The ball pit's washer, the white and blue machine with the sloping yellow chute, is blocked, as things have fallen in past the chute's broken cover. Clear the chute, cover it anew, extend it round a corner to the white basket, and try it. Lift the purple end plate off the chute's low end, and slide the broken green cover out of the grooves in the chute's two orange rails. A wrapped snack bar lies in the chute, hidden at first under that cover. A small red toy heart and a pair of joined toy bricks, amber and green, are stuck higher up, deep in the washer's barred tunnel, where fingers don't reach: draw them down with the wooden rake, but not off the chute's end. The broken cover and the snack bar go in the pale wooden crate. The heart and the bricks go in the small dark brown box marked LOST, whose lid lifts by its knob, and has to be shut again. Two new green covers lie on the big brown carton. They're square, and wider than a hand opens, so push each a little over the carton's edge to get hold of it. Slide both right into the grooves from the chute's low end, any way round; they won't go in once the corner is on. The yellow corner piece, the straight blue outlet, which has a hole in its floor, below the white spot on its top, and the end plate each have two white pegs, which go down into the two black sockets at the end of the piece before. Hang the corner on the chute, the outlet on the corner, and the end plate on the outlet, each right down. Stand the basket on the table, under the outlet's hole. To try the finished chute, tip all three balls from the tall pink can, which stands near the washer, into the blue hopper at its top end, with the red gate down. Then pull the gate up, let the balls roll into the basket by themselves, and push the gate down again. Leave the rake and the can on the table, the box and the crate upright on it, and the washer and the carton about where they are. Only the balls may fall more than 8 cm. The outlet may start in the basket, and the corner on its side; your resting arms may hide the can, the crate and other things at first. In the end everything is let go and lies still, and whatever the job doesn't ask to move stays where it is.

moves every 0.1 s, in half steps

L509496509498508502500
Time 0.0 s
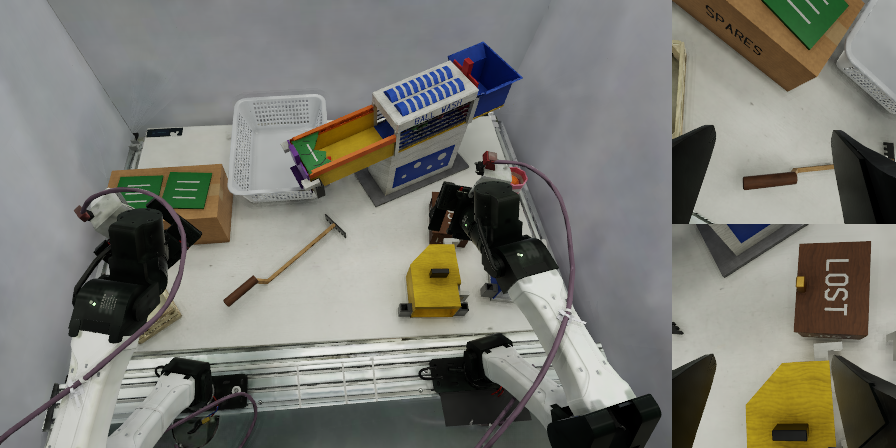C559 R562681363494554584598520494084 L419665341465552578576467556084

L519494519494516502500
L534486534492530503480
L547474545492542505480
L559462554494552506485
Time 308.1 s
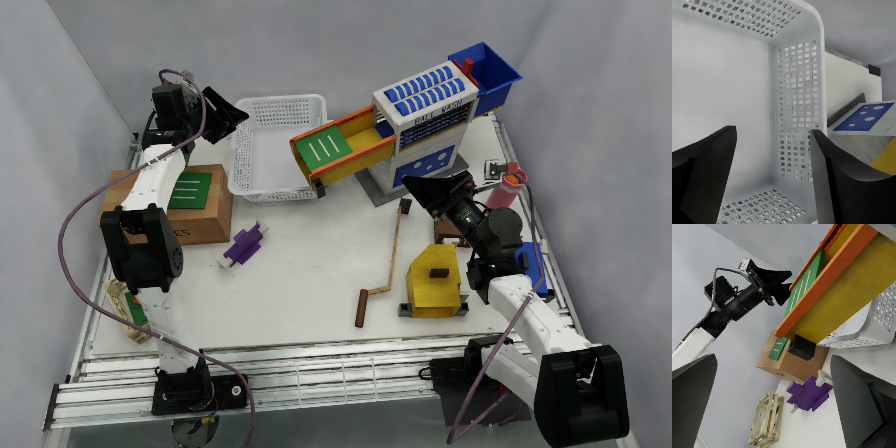C559 R538662371444484581533586540083 L438681434538541583573432500054

L415550477472498556500
L414548467470502556500
L415548457469504554500
L415546451467506554500
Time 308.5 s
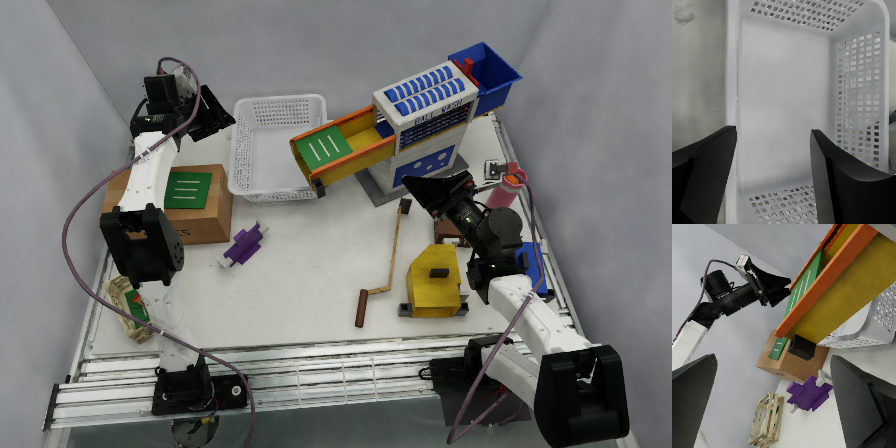C559 R538662371444484581533586540083 L428683432525556579589454504054

L418544441465508552500
L420542435465510550500
L424538429463512546500
L430536431465512542500
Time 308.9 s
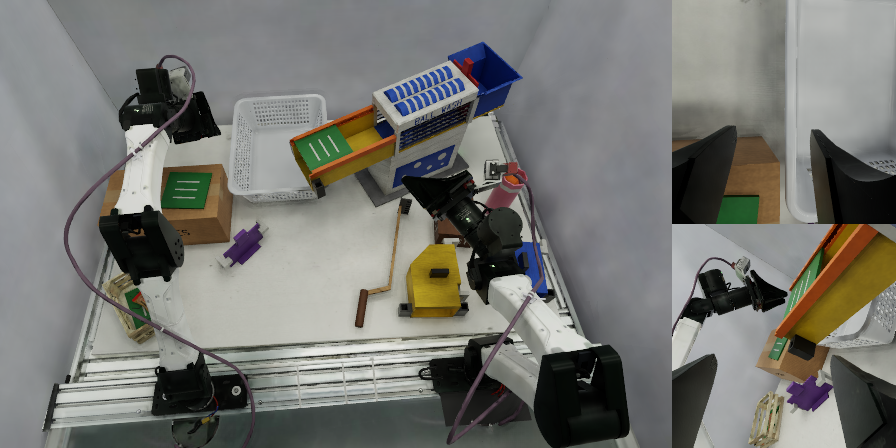C559 R538662371444484581533586540083 L419684426513569571597478504054

L440532440470512534500
L451534445472510526500
L459532451475508520500
L464526460479506517500
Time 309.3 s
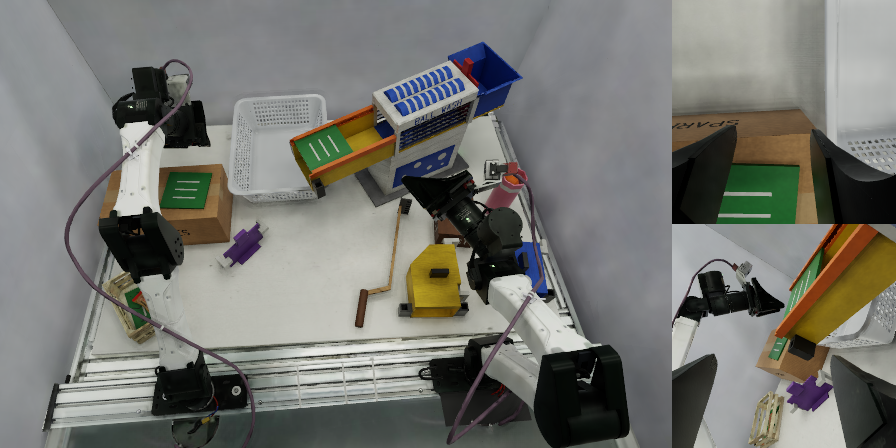C559 R538662371444484581533586540083 L413687420506577563600493499054

L468522466483506513500
L472520470485504509500
L474520474488502505500
L476522474488502505500
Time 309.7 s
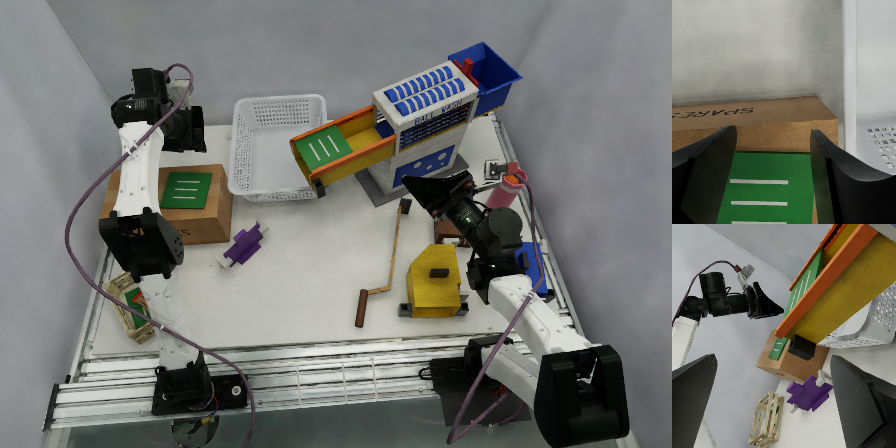C559 R538662371444484581533586540083 L411688418504580560600498496054

L475524476490500505500
L479522479490500503500
L483522479490498499500
L485508483
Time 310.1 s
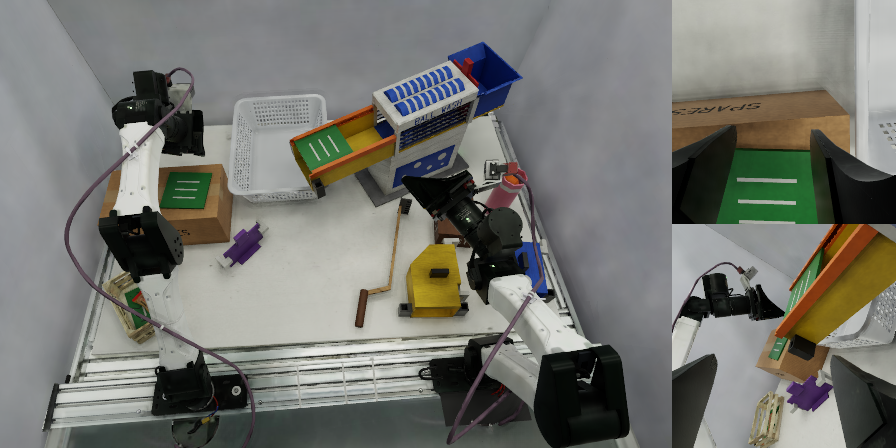C559 R538662371444484581533586540083 L410690417502582557600501495054

L487508485496498498500
L487506485496498498500
L489506485496498498500
L489502485
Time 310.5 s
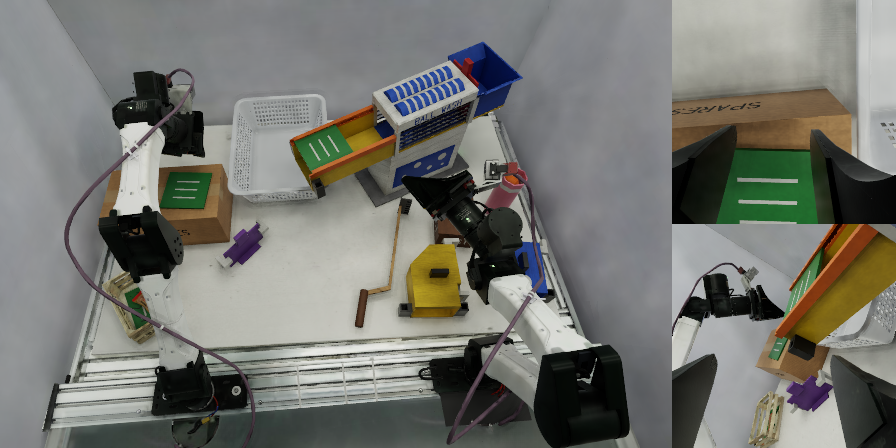C559 R538662371444484581533586540083 L410691416502582557600501495054

L489502487496496496500
L489502487496496496500
L489502487
L489502487
L489502487
L489502487
L489502487
L489502487
L489502487
L489502487
L489502487
L489502487
L489502487
L489502487
L489502487
L491502487
L495502488
L501502490
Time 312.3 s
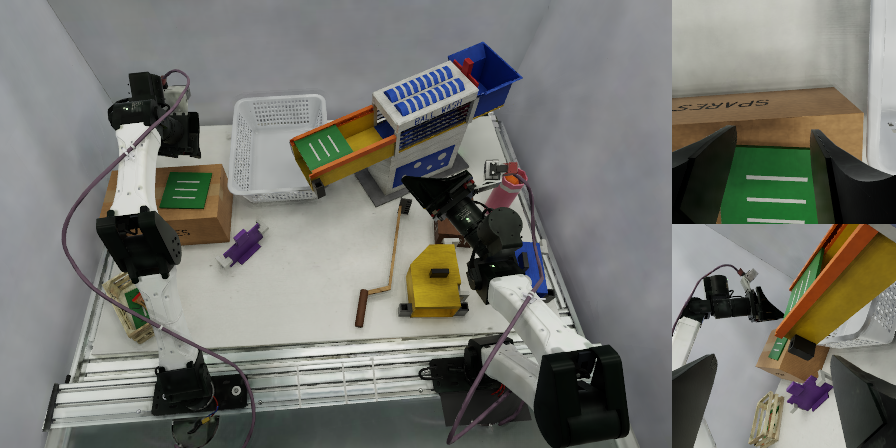C559 R538662371444484581533586540083 L407691416501583556600501496054

L505500490
L506498492
L506498492
L506512494496500498500
L508526495494502498500
L508540497490502499500
L510548499490502499500
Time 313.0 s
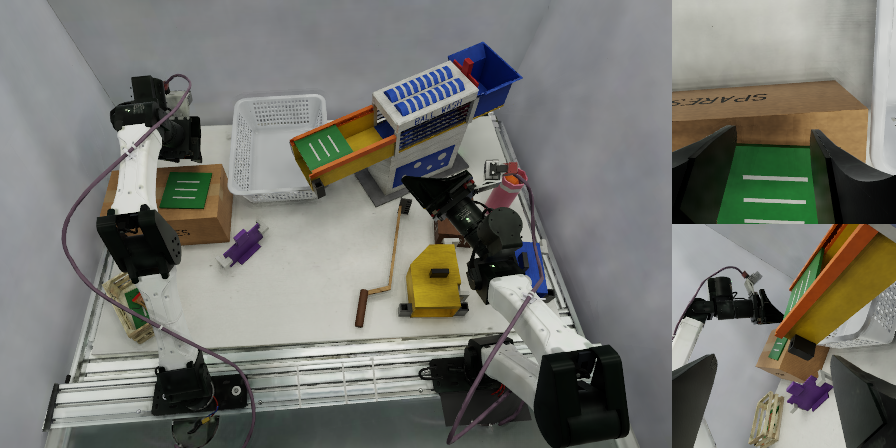C559 R538662371444484581533586540083 L407694414501585553600501496054

L508542504492500499500
L510552505490502499500
L510544507492502499500
L510538507494502500500
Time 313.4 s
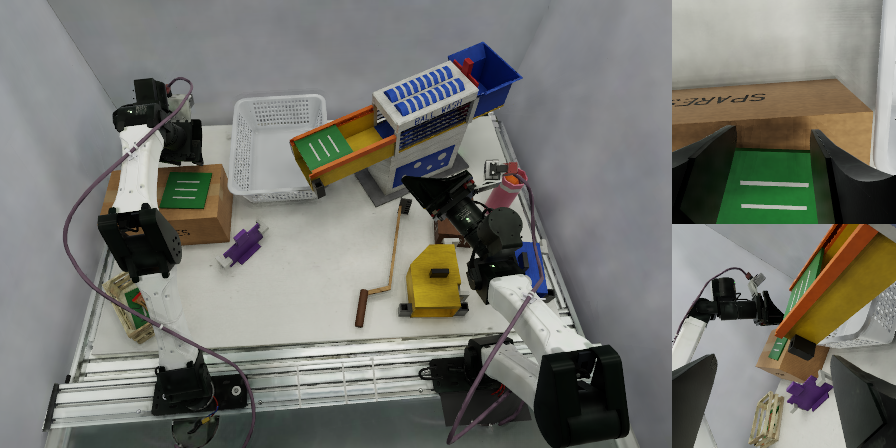C559 R538662371444484581533586540083 L407697414502586551600500496054

L510536499492502499500
L509536491488502499500
L509538487486502499500
L507540480484502499500
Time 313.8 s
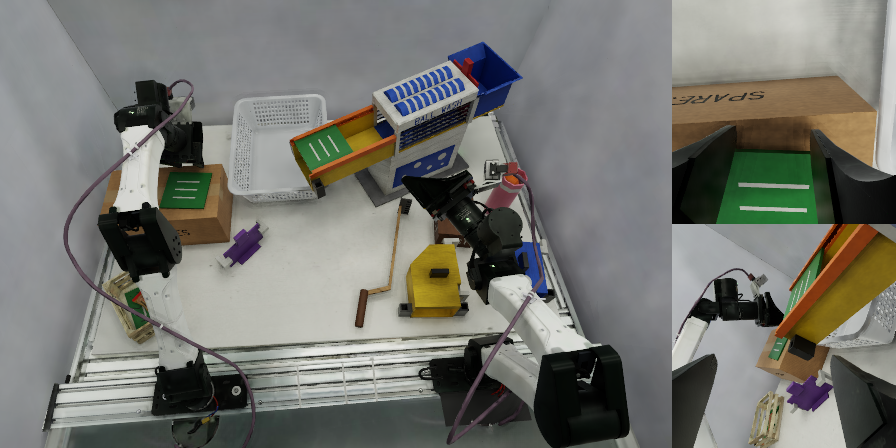C559 R538662371444484581533586540083 L407698413502587550600500496054

L506538468480500499500
L505538458478498501500
L505534448476496500500
L504530442476494498500
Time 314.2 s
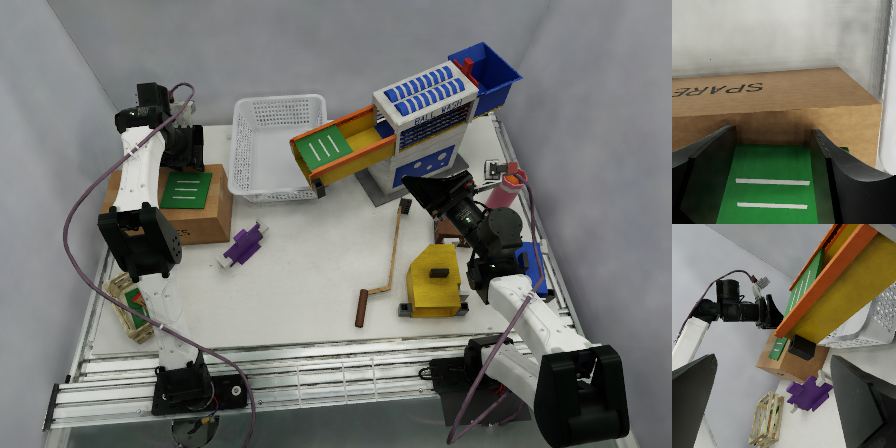C559 R538662371444484581533586540083 L407700411502588547600500497054

L504530430472492500500
L505532422468492500500
L503532416466492498500
L504532412464492498500
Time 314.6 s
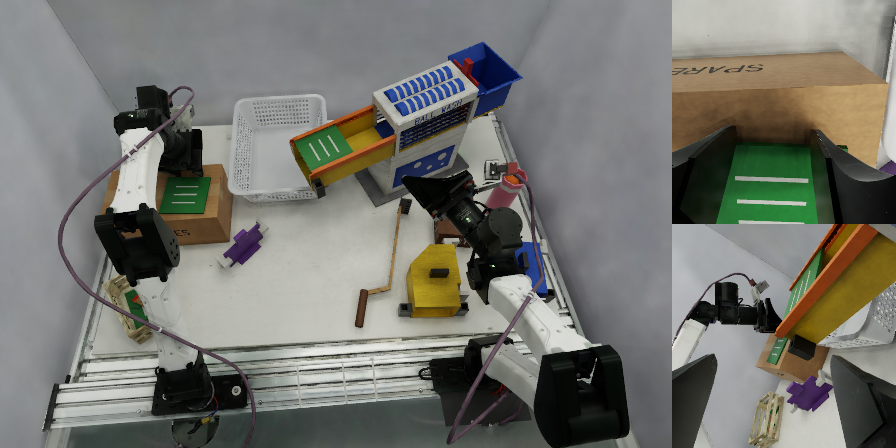C559 R538662371444484581533586540083 L407700407500590544600500499054

L504532408462492498500
L504532408462492498500
L505530418466492498500
L505530420466492498500
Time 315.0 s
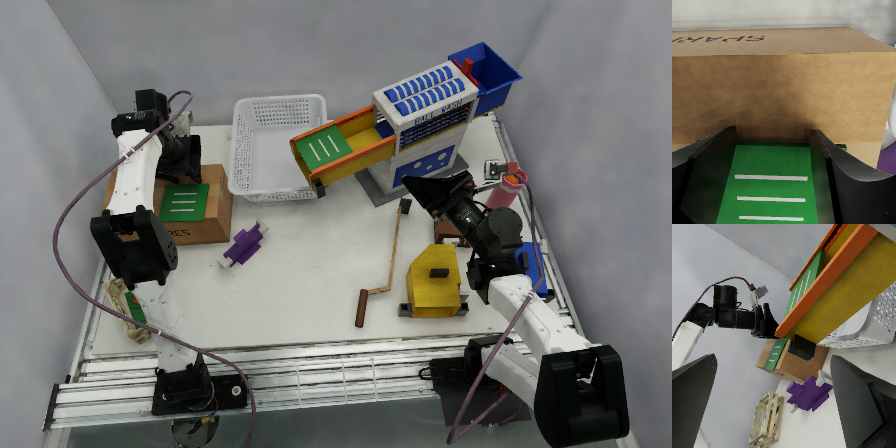C559 R538662371444484581533586540083 L407700402499592539600500502054

L505530422466494498500
L505530424466494498500
L505530426468494498500
L505530426468494498500
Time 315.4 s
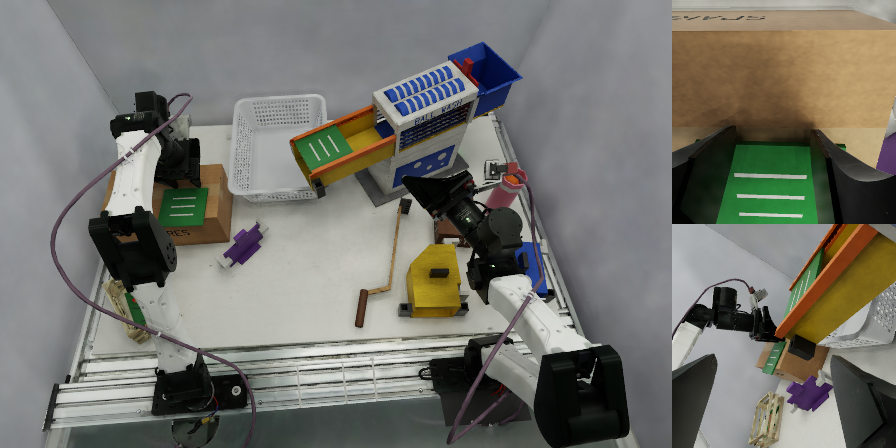C559 R538662371444484581533586540083 L407700399499593536600500503054

L505530426468494498500
L505530428468494498500
L504530434470496498500
L504530438470496498500
